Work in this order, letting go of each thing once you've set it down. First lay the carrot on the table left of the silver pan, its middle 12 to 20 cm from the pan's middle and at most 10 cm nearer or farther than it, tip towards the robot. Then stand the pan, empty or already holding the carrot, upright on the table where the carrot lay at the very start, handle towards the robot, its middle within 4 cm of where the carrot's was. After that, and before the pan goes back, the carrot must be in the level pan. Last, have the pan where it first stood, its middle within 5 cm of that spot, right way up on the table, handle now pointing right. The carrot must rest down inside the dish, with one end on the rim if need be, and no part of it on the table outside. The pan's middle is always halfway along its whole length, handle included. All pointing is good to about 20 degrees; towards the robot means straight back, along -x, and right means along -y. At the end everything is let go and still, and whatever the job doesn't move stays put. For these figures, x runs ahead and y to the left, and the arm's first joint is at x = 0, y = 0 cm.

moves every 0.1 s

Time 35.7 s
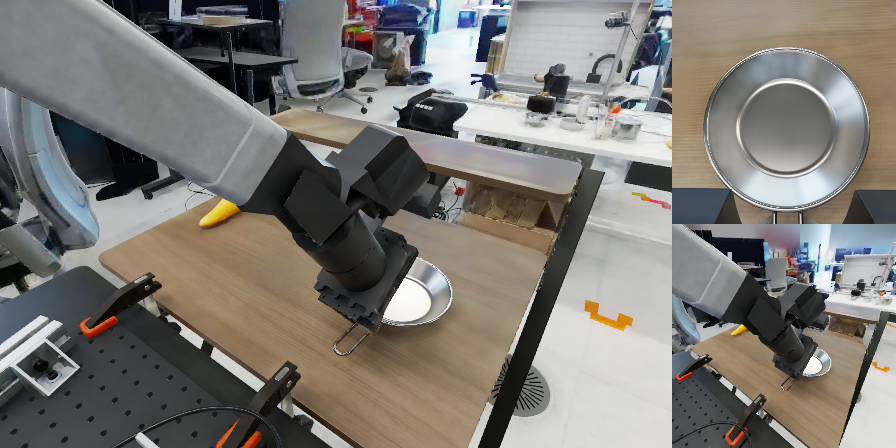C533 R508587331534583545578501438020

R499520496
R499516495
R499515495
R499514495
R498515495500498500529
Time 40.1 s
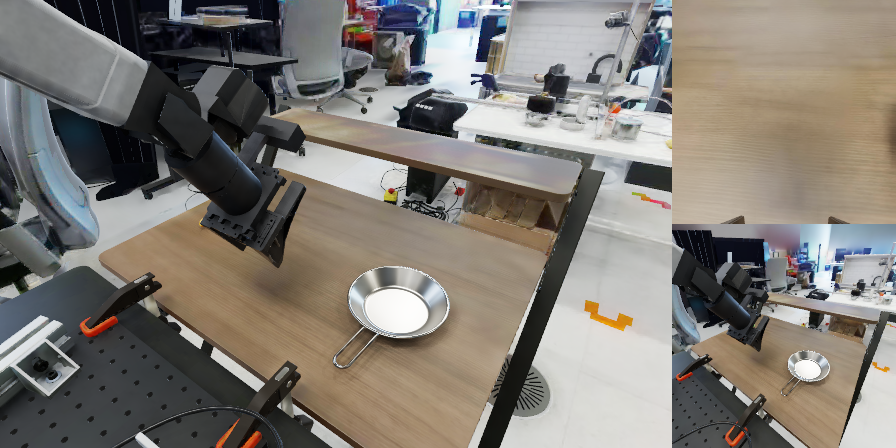C533 R471580360530582549583502445065

R487476552510504491500
R487478554511504492505
R486480553510503492500
R485481551510503493500
R484480551510504493500
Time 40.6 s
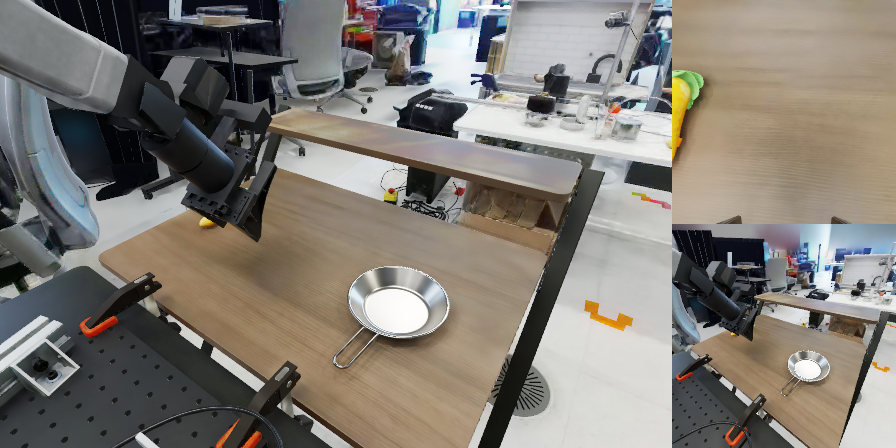C533 R461579374533579551584500446069

R482480552510504494500
R481480552510503494500
R480481550509503494500
R479483547508503495500
R480486543508504495500
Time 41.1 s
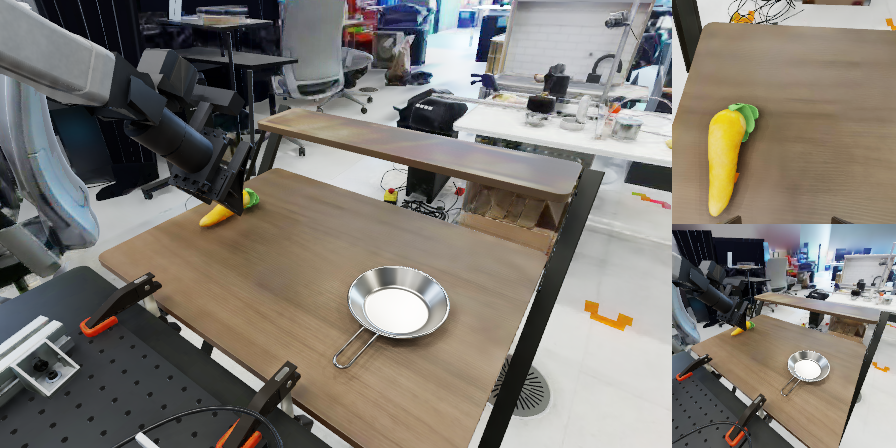C533 R451578392536574557585500447069

R481489538506504496500
R485491529505504497500
R489492525504503497500
R492492520504503497500
R493492519504503497500
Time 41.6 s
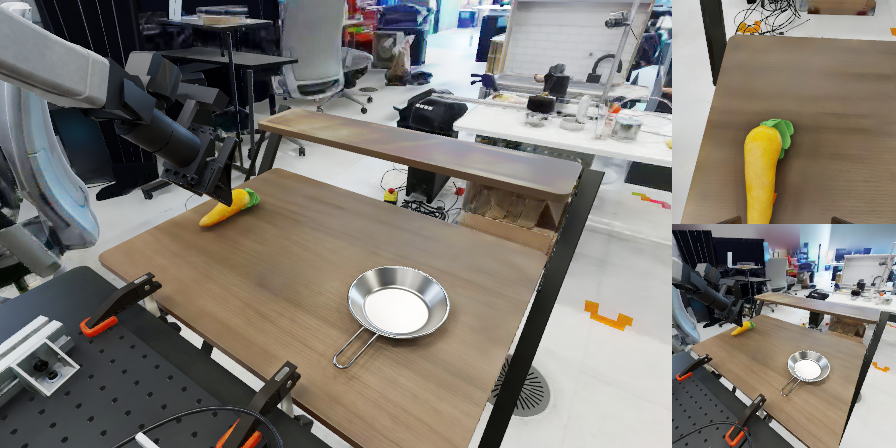C533 R445580400538572559584500446069

R493492518504503497500
R494491517504502498500
R495491516504502498500
R496490515504502498500
R495491515503502498500
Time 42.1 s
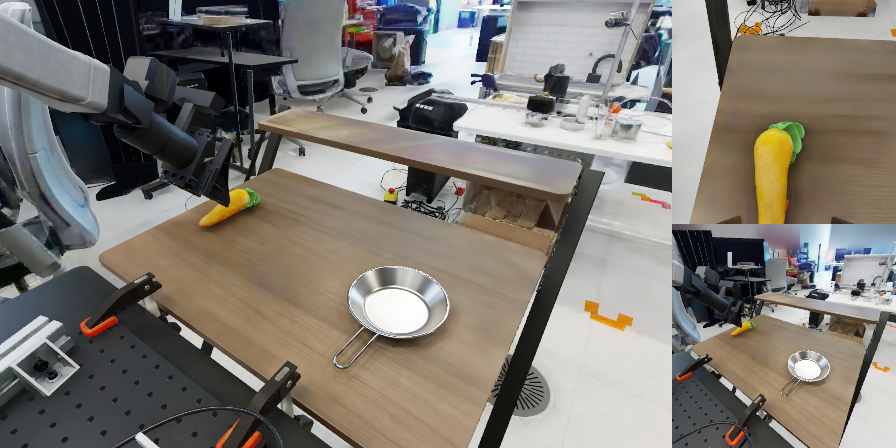C533 R443582403538571559584500446069

R494492515503502498500
R494491513503501498500
R496490510503501498500
R498489509503502498500
R500489509503502498500
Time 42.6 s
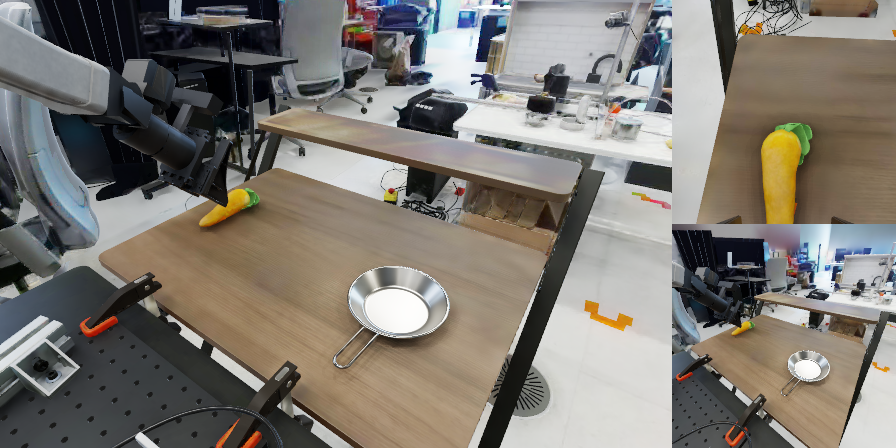C533 R442582405539571559584499446069

R500488509503502498500
R499489509503502498500
R499489508503501498500
R498493505
R499497502
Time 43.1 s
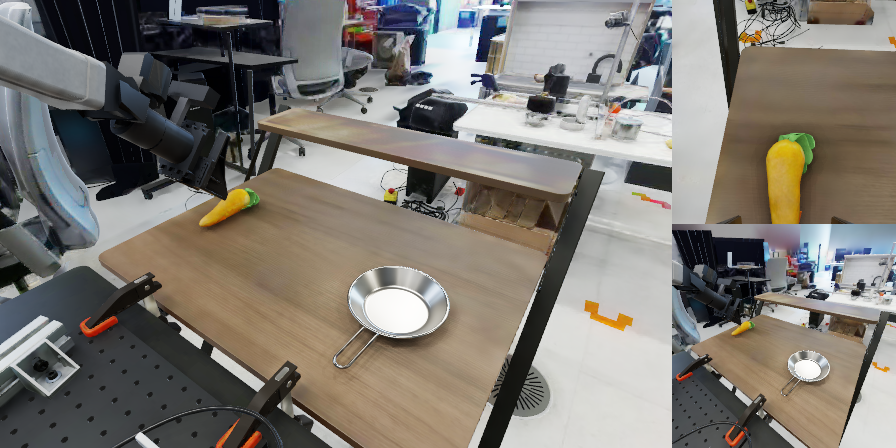C533 R442580407541569560583499445069

hold
hold
hold
R505507507501500500500
R509514514502501499500
R513521519503501499493
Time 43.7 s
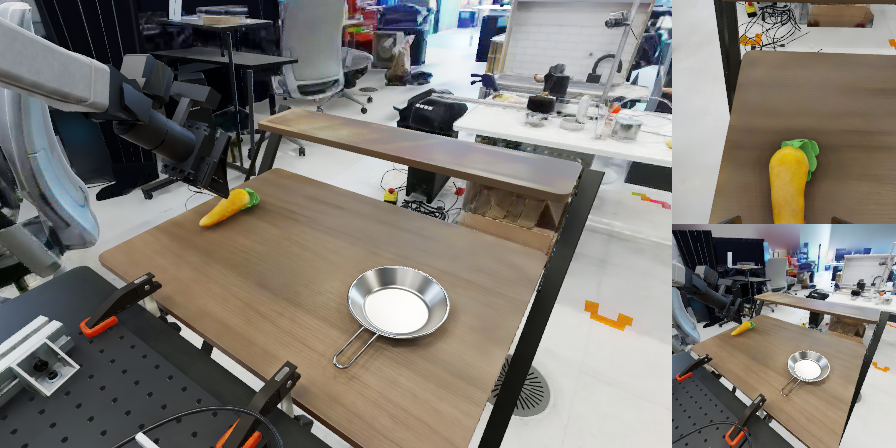C533 R442582409541568560583499445068

R515524519503501498493
R515519519504500498500
R516510520505500498500
R517502520507501497500
R517498518507500497500
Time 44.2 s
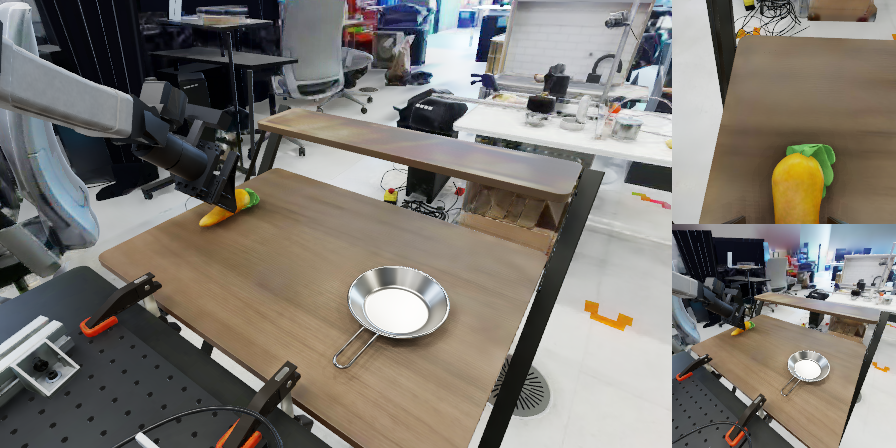C533 R444591414541569560583499444063

R516498515506500497500
R515500513505500497500
R515501512505500497500
R515501511504500497500
R515500510504500498500
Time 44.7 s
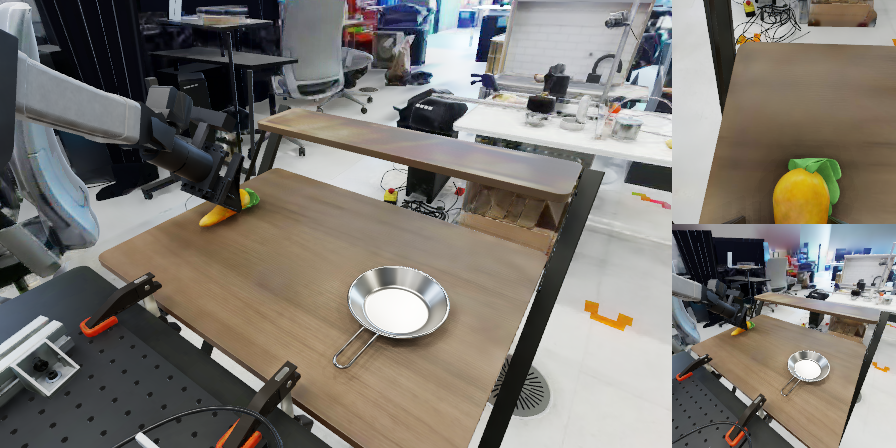C533 R445593417542567561583499444063

R515499510504500498500
R513498507503500498500
R512498505503500498500
R510499504502500498500
R510499503502500498500
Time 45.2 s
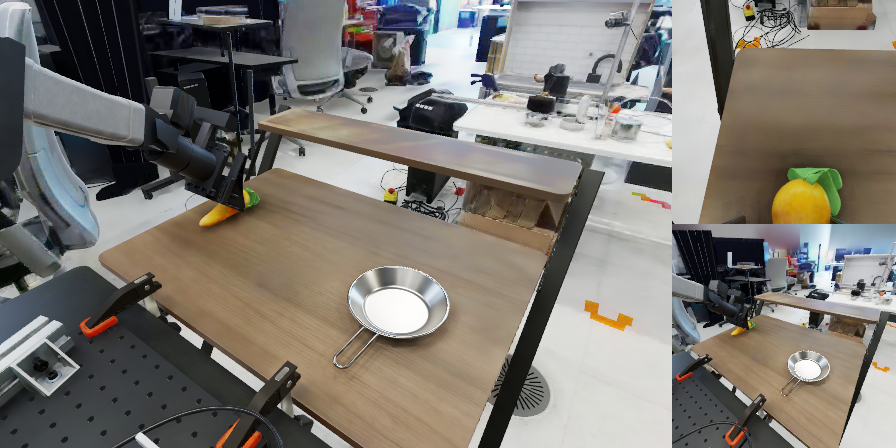C533 R446593418543566562583500444063

R510499503502500498500
R510499503
R509499503
R507499503
R504498502
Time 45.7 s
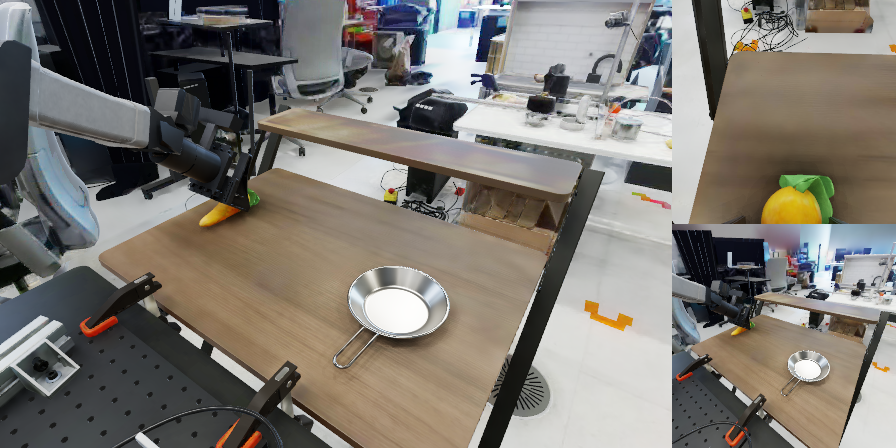C533 R449594419544565562582499443063

R501497502
R499498502
R498499500
R498500500
hold
R498500500
R498500499
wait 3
